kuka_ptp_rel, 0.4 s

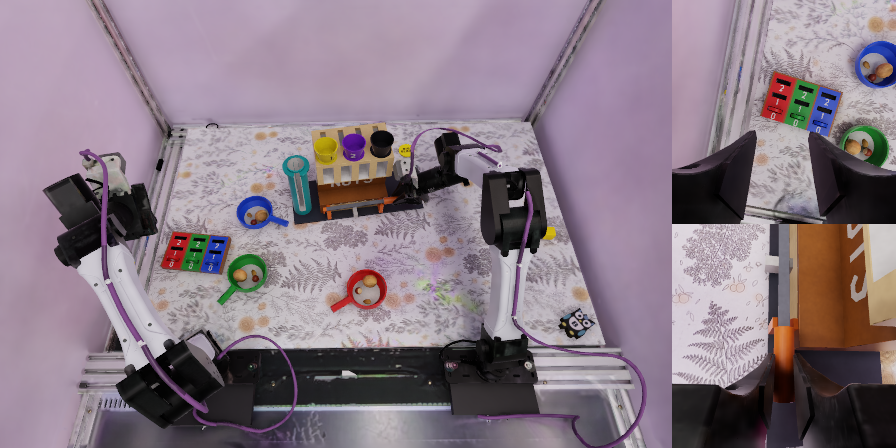R joints 7 128 92 -45 -59 -93, 429 -126 59, -2 86 -51, 97 14 20, 17. L joints 36 60 67 -51 19 18, 247 435 261, 75 14 -65, 19 -98 0, 46. Camera -180 15 967, 50 2 -86, 0 -100 -2

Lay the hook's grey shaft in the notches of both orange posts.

R: PTP_REL {A1 0.04, A2 0.54, A3 -0.21, A4 0.56, A5 0.00, A6 0.10}
R: GRIP(0.0)
L: GRIP(46.1)
